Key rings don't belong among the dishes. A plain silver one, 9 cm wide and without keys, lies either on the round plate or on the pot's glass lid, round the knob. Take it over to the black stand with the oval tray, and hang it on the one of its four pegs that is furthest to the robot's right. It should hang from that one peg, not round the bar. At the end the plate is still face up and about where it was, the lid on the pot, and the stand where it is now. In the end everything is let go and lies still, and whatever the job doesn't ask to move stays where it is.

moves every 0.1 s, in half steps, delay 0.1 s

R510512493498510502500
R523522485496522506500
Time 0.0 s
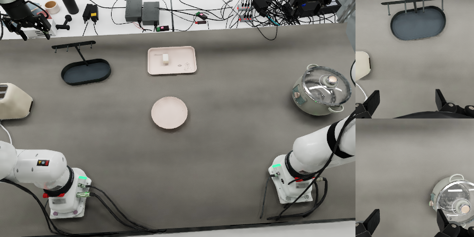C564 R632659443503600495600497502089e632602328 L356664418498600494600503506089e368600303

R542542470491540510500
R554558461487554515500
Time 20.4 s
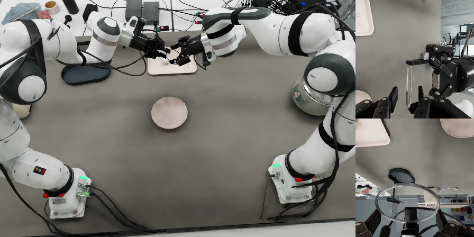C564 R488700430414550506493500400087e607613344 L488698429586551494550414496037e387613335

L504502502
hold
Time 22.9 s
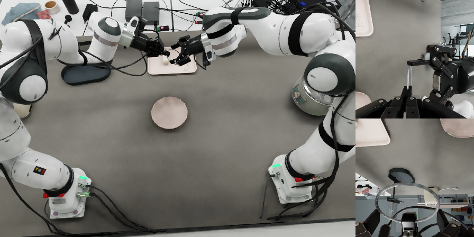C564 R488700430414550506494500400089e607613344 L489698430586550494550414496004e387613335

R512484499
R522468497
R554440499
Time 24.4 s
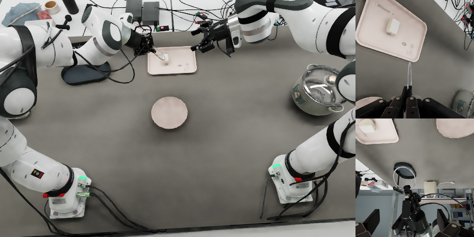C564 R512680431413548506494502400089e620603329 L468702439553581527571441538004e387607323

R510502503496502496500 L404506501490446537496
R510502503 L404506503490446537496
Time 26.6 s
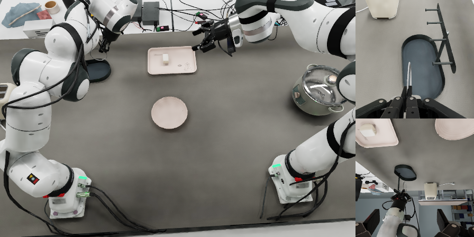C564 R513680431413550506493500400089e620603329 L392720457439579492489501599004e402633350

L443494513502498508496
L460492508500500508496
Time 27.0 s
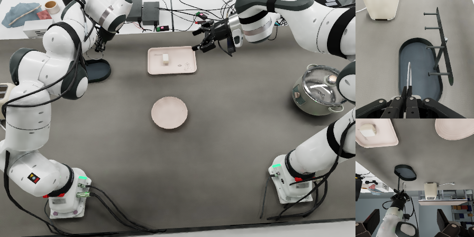C564 R513680431413550506493500400089e620603329 L389720458439579492488500599004e401634351

L470492502500502508496
L470494502498502508496
L470494500498502508496
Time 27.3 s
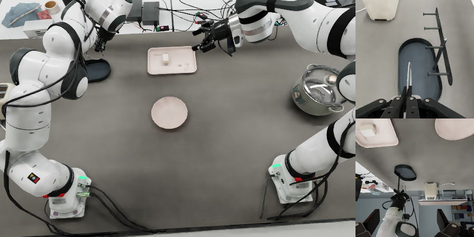C564 R513680431413550506493500400089e620603329 L388720459438578493489500599004e401634351

L476496501
L482496499
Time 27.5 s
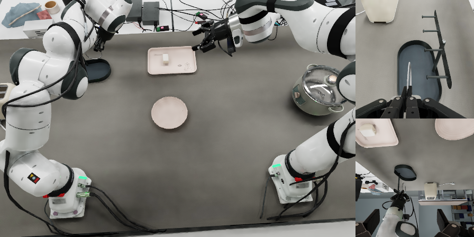C564 R513680431413550506493500400089e620603329 L386720459437577493489500599004e401634351

L490498497
L496498498
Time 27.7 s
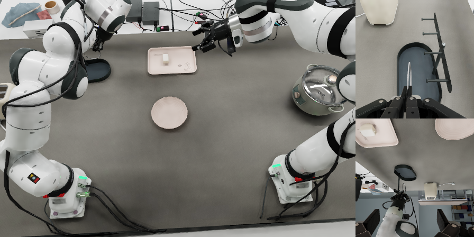C564 R513680431413550506493500400089e620603329 L385719459436576493489500599004e401634351

hold
hold
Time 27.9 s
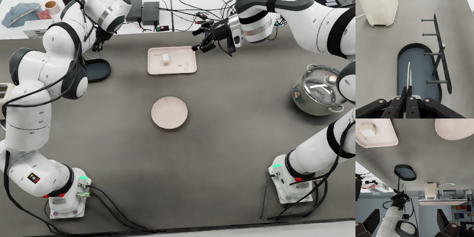C564 R513680431413550506493500400089e620603329 L385719459436576493489501599004e401634352

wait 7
L499500522
L496504540
L496504544
L497510552
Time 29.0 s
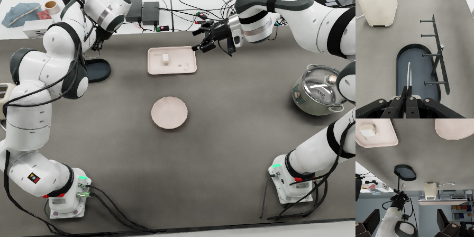C564 R513680431413550506493500400089e620603329 L384719460436576493490501599004e401635352

L499516550
L503518548
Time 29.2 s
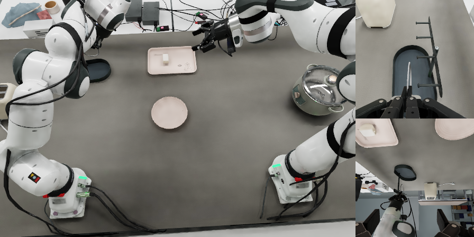C564 R513680431413550506493500400089e620603329 L383719464435575493490500599004e401639355

L508518542500496496496
L510516533500496494496
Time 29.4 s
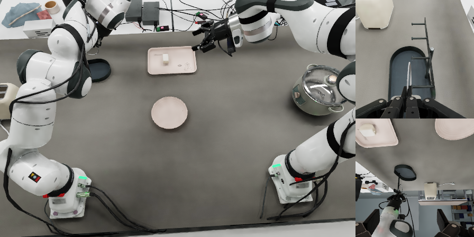C564 R513680431413550506493500400089e620603329 L382719467434575493490500599004e401642357

L513520525500496494496
L513524519500498492496
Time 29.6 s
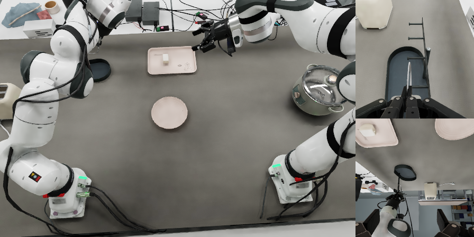C564 R513680431413550506493500400089e620603329 L382720469434575493490500599004e401645359

L513526513498498492496
L513528511498498492496
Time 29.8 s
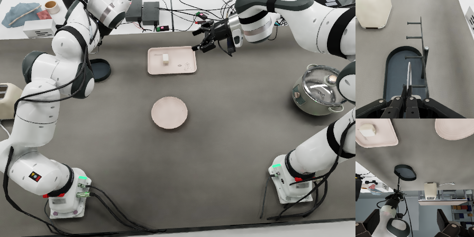C564 R513680431413550506493500400089e620603329 L382721469434575493490500599004e401646359

L513528511498498492496
L513522511500498492496
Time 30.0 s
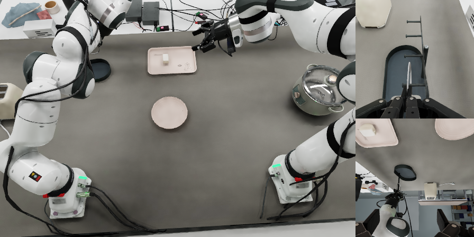C564 R513680431413550506493500400089e620603329 L382722470434575493490500599004e401647360

L514518509500498492496
L514514507500498492496
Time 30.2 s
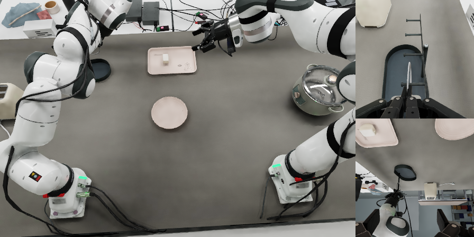C564 R513680431413550506493500400089e620603329 L382723470434575493490500599004e401647360

L514512507500498492496
L514512507500498492496
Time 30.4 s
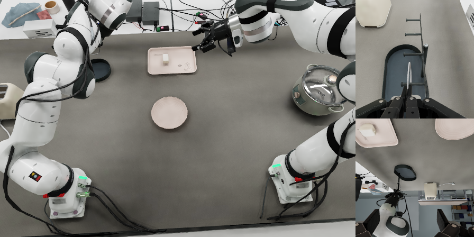C564 R513680431413550506493500400089e620603329 L382723470434575493489500599004e401647360

L510510507500498494496
L506508506
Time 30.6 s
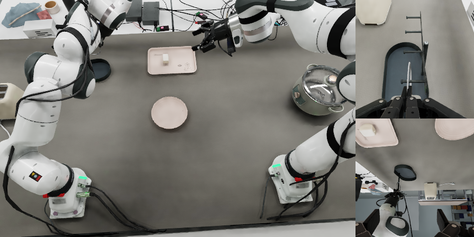C564 R513680431413550506493500400089e620603329 L383724470436576493489500599004e400648361

L502506504
hold
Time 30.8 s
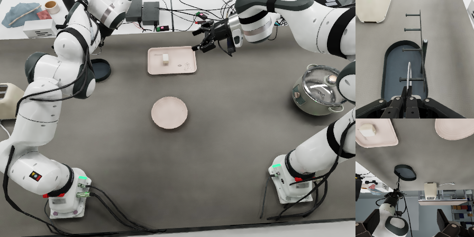C564 R513680431413550506493500400089e620603329 L384724471436577493489500599004e400649361

hold
L500496496
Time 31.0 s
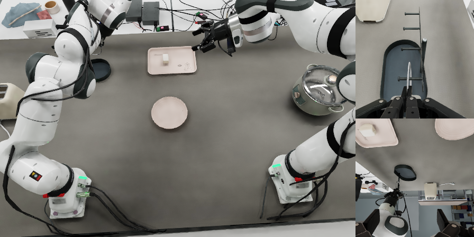C564 R513680431413550506493500400089e620603329 L384725471436577493489500599004e400650361

L500496496
L500496496
